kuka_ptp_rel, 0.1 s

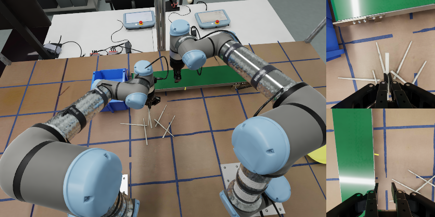R joints 108 -70 82 -104 -91 109, 567 -59 219, 0 0 -100, -100 1 0, 29. L joints -107 -103 -109 -59 91 -9, 463 102 123, 0 0 -100, -12 -99 0, 6. Camera 9 54 946, 46 -3 -89, -10 -100 -2

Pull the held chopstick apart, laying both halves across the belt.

R: GRIP(29.8)
L: PTP_REL {A1 -0.14, A2 -0.42, A3 1.14, A4 -0.79, A5 -0.10, A6 -4.34}
L: GRIP(0.0)
